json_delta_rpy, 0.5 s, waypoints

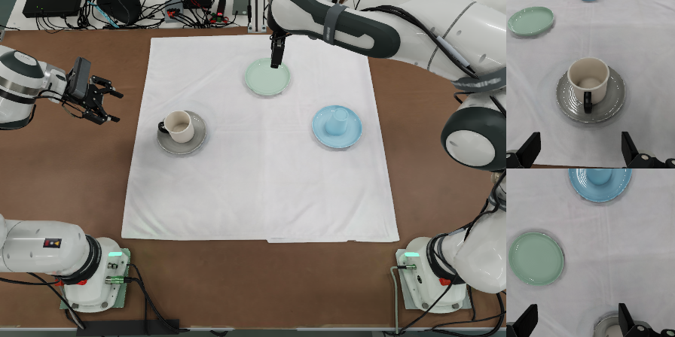R 541 -40 332, 2 9 -100, -100 9 -1, 89. L 463 460 184, 3 -66 -75, -100 -2 -2, 88. Camera -93 11 1018, 38 2 -93, 0 -100 -2

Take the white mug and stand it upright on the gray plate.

{"right": {"position": {"x": 0.0, "y": -0.1, "z": 0.0}}, "left": {"position": {"x": 2.1, "y": -0.2, "z": -2.4}, "rotation": {"roll": 0.0, "pitch": 0.1, "yaw": -0.2}, "grip": 1.00}}
